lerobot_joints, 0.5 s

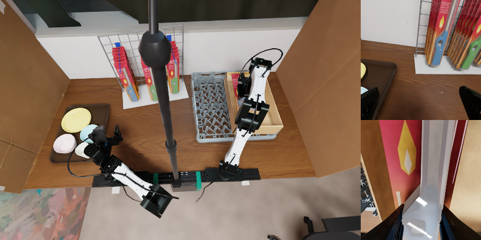R joints -20 122 125 -93 -4 -18, 378 -383 198, 3 6 -100, -5 -100 -6, 37. L joints 53 20 8 -1 50 2, 223 337 200, 99 6 -13, 7 -99 12, 91. Camera -186 -19 976, 49 -1 -87, -4 -100 -1
{"right_j1.pos": -20.0, "right_j2.pos": 121.6, "right_j3.pos": 124.8, "right_j4.pos": -93.4, "right_j5.pos": -4.1, "right_j6.pos": -18.2, "right_grip.pos": 40, "left_j1.pos": 52.9, "left_j2.pos": 19.6, "left_j3.pos": 8.0, "left_j4.pos": -1.2, "left_j5.pos": 50.4, "left_j6.pos": 1.8, "left_grip.pos": 100}

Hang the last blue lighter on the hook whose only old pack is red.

{"right_j1.pos": -15.5, "right_j2.pos": 112.0, "right_j3.pos": 127.3, "right_j4.pos": -92.1, "right_j5.pos": 0.1, "right_j6.pos": -8.4, "right_grip.pos": 0, "left_j1.pos": 52.9, "left_j2.pos": 19.6, "left_j3.pos": 8.0, "left_j4.pos": -1.2, "left_j5.pos": 50.4, "left_j6.pos": 1.8, "left_grip.pos": 100}
